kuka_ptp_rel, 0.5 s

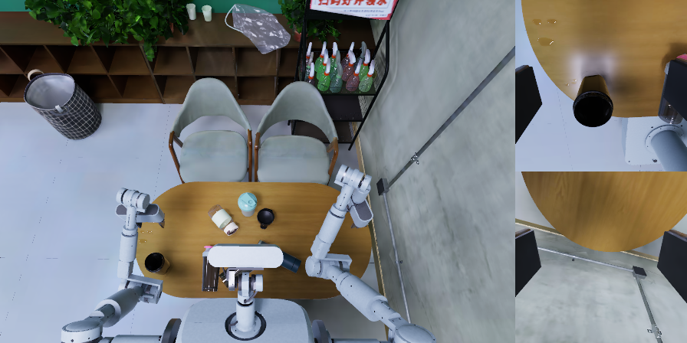R joints -9 108 101 -109 140 -133 44, 458 -375 418, 4 -13 -99, 96 28 0, 88. L joints -155 -88 101 -114 -7 132 -15, 447 423 294, 0 0 -100, 1 -100 0, 88. Camera 65 -22 1526, 46 0 -89, 1 -100 0

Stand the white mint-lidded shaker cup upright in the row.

R: PTP_REL {A1 -3.71, A2 0.59, A3 -10.09, A4 6.56, A5 7.20, A6 5.35, A7 4.84}
